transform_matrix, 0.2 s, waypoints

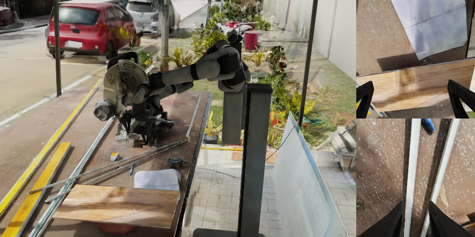R 405 90 79, 7 12 -99, 88 -47 0, 30. L 371 418 275, 3 8 -100, -99 16 -2, 89. Camera 12 1789 853, 13 -93 -34, -99 -14 0
right matrix: 0.466 0.882 0.068 0.405 0.874 -0.471 0.121 0.090 0.139 0.004 -0.990 0.079; gripper: 0.030
left matrix: -0.153 -0.988 0.032 0.371 -0.984 0.155 0.084 0.418 -0.088 -0.018 -0.996 0.275; gripper: 0.089

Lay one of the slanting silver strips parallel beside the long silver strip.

right matrix: 0.476 0.876 0.080 0.409 0.867 -0.482 0.125 0.101 0.148 0.009 -0.989 0.078
left matrix: -0.146 -0.989 0.021 0.369 -0.985 0.148 0.089 0.423 -0.091 -0.008 -0.996 0.276; gripper: 0.090
